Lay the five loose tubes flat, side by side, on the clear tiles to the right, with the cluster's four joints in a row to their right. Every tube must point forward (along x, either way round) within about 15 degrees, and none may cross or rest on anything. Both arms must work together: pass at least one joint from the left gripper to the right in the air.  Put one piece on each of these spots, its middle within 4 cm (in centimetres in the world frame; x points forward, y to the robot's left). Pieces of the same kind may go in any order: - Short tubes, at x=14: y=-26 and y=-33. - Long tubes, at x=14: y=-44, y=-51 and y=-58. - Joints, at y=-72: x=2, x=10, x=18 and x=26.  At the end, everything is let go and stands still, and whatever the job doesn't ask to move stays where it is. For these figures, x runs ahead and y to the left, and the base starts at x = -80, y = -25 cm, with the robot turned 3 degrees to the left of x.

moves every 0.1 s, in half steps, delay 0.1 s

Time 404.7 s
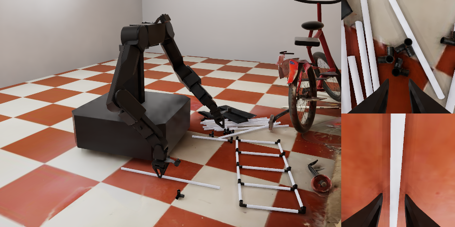C520 R492720606500600501465501406033e446609597 L597711748547588499499499400031e535620790

R494462494 L513532508
R492464496 L512528510
R489474506 L510522509
R487482507 L508518510
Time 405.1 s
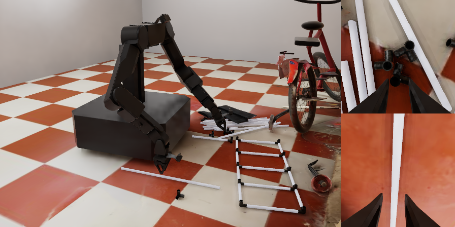C520 R493713604501600500465500406033e445606594 L599716748547588499500499400031e537621786

R489490504 L504512505
R487494500 L503506503
R487498498
R487498498
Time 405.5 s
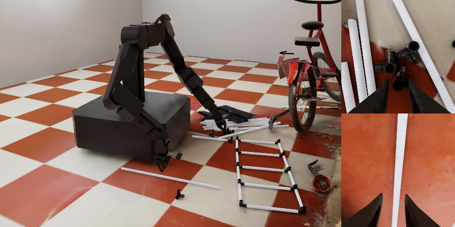C520 R494712605501600501466501406033e444605594 L599717749547589500500500400031e537621785

R484500497
R487500498
R489500498
hold
